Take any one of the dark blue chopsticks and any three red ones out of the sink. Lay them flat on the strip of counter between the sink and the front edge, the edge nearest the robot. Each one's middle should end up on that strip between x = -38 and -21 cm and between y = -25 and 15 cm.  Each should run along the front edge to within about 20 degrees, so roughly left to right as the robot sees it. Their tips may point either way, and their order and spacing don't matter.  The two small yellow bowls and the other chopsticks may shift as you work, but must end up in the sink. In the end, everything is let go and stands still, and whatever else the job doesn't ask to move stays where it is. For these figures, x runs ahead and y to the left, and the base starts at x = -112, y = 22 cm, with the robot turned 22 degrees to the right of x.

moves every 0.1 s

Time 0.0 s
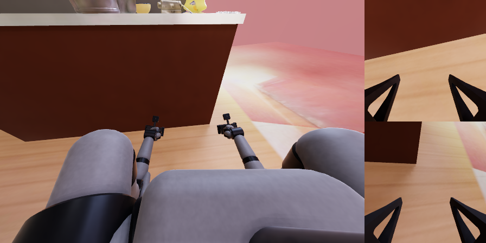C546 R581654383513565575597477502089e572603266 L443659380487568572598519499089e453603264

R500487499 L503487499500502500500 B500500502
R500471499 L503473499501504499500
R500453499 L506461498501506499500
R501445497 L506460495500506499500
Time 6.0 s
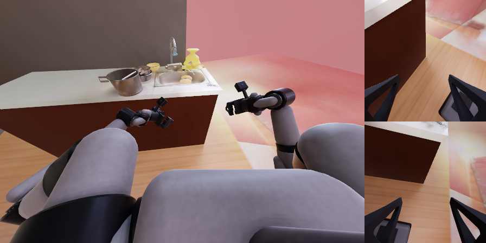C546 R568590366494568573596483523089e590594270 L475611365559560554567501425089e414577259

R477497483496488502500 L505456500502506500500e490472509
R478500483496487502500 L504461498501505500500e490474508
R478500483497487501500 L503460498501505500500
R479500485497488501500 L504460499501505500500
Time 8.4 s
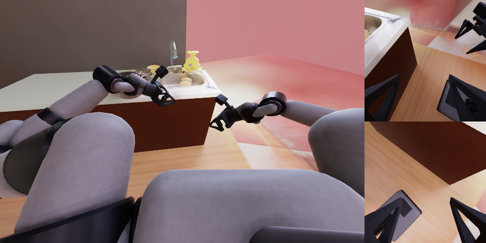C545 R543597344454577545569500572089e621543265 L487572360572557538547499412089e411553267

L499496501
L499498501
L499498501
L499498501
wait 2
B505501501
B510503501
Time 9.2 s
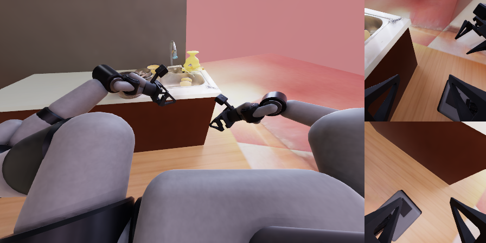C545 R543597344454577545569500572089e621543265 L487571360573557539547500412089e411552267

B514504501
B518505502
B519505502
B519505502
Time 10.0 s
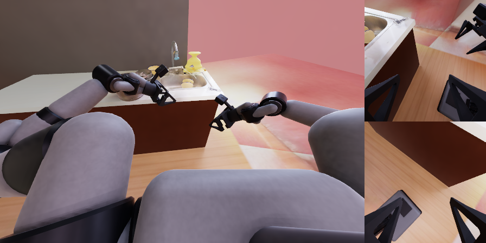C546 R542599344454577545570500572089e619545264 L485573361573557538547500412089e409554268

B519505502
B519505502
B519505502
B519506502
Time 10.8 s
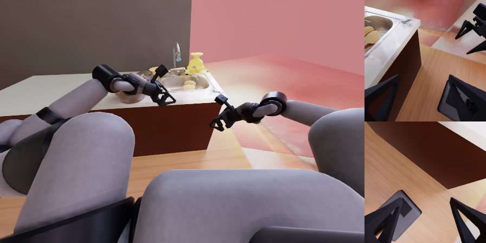C547 R542597340454577545570500572089e619543261 L486571357573557538547500412089e409552264

B519505502
B519505502
B519505502
B519505502
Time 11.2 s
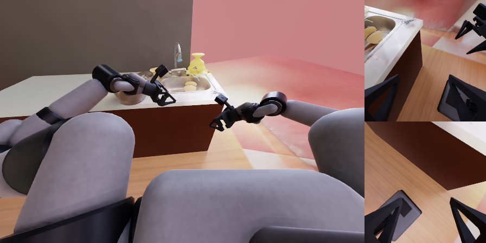C546 R544599346454577544569500572089e622545267 L488573362572557539548500412089e412554268

B518505502
B518505502
B518505502
B519505502
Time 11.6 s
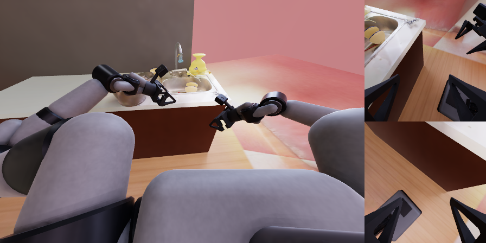C546 R541595346454577545570500571089e618542266 L485570362573557538546500411089e408551270

B519505502
B519505502
B519506502
B519506502
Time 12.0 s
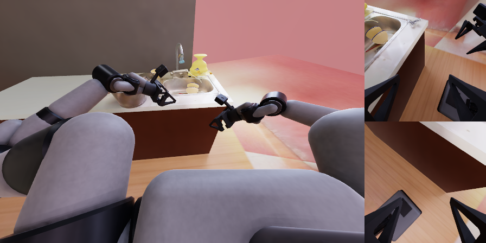C546 R539596342454577545569500572089e617542263 L483570359572557539547500412089e407551265

B519506502
B519505502
B519505502
B519505502
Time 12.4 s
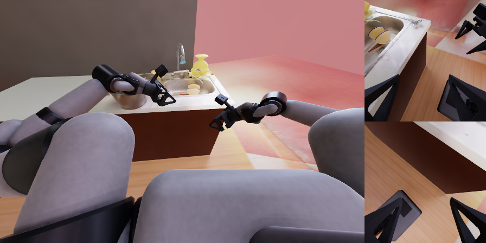C546 R541598346454577545570500572089e618544266 L485572363573557538547500412089e408553270

B519505502
B519505502
B519505502
B519505502
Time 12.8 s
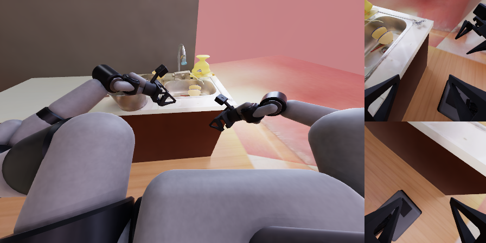C546 R544598346454577545569500572089e622544267 L488572363573557538547500412089e412553270

B519505502
B519505502
B519505502
B519505502
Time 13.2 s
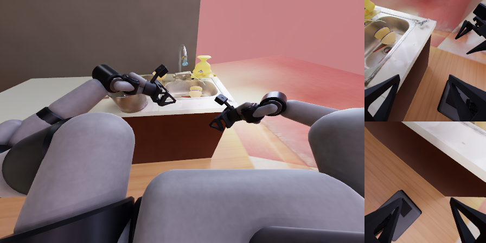C546 R542596344454577545570500572089e619542265 L486570361573557538547500412089e409551268

B519505502
B519505502
B519506502
B519506502
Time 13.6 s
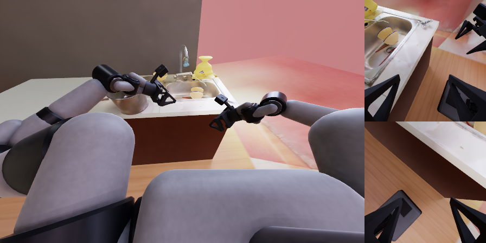C547 R543599343454577545570500571089e620545263 L487573360573557538546500411089e410554268

B519506502
B519505502
B519505502
B519505502
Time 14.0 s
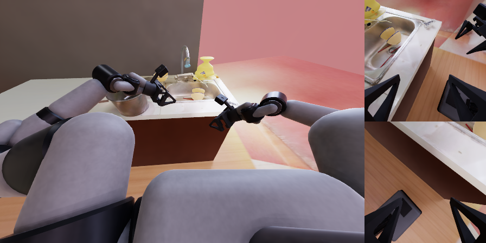C546 R543595345454577545569500572089e621541266 L487569362572557539547500412089e411550268

B519505502
B519505502
B519505502
B519505502
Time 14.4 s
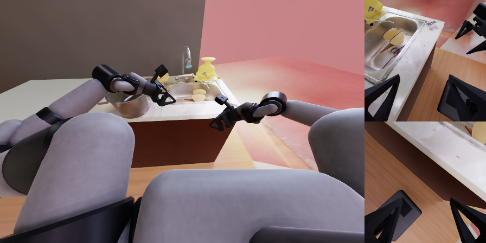C546 R543596347453577544569500573089e622542269 L487570363572557539548500412089e412551269

B519505502
B519505502
B519505502
B519505502
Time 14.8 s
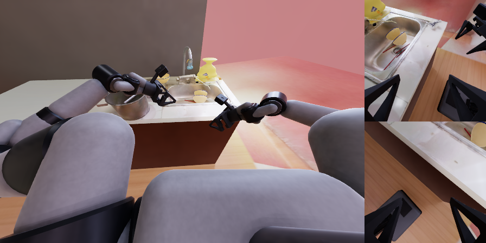C546 R541597347454577545569500572089e618543268 L484571364572557539547500412089e409552270

B519505502
B519505502
B519505502
B519505502
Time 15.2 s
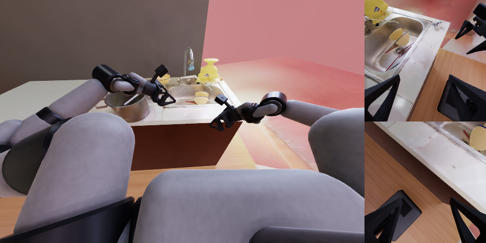C546 R543595346454577545569500572089e621541267 L486569362572557539547500412089e411550268

B519505502
B519505502
B519506502
B519506502
